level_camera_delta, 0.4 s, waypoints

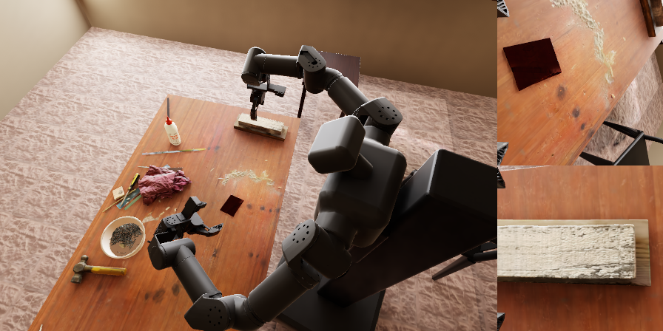R 38 1063 991, 1 100 0, -32 0 -95, 108. L -135 1065 460, 61 62 50, 63 0 -78, 108. Camera 1167, -1 84 55, 100 1 0

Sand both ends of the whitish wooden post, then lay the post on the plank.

R502492496500500501500 L500500500500500500499
